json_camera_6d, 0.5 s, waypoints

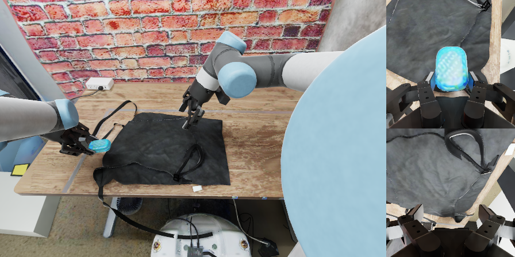R -34 -36 641, -48 66 57, 19 72 -67, 85. L -374 63 666, 58 48 66, 18 72 -67, 51. Camera 654, -1 -68 -73
{"right": {"position": [-0.034, -0.036, 0.641], "rotation": [0.854, 0.214, 0.473, 0.190, 0.720, -0.667], "gripper": 0.085}, "left": {"position": [-0.374, 0.063, 0.666], "rotation": [0.797, -0.506, -0.329, 0.177, 0.718, -0.674], "gripper": 0.051}}

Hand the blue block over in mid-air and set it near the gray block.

{"right": {"position": [-0.021, -0.043, 0.634], "rotation": [0.857, 0.213, 0.470, 0.188, 0.720, -0.668], "gripper": 0.085}, "left": {"position": [-0.511, 0.113, 0.684], "rotation": [0.796, -0.512, -0.322, 0.191, 0.717, -0.670], "gripper": 0.011}}
